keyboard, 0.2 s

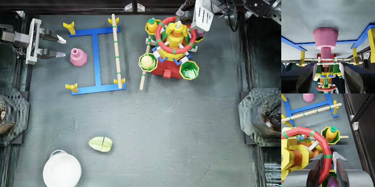R 120 692 425, -50 86 9, 19 1 98, 15. L -270 823 384, 83 56 1, 0 -2 100, 39. Camera 908, 0 97 26, 100 0 0

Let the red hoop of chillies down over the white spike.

R> x15
